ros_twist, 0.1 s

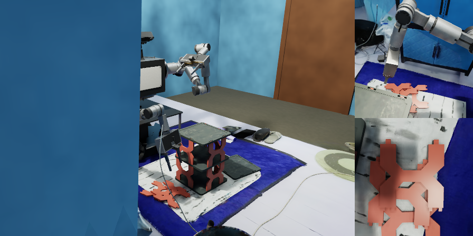R 579 -194 228, 31 7 -95, 26 -96 1, 92. L 379 59 662, 24 -89 -39, -96 -26 0, 92. Camera 1500 -998 938, -70 62 -34, 66 75 0

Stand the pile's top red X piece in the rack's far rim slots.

right_twist: {linear: {x: 0.000, y: 0.000, z: 0.000}, angular: {x: -0.01, y: 0.03, z: 0.00}}
right_gripper: {position: 0.092}
left_twist: {linear: {x: 0.000, y: 0.000, z: 0.000}, angular: {x: 0.00, y: 0.00, z: 0.00}}
left_gripper: {position: 0.092}
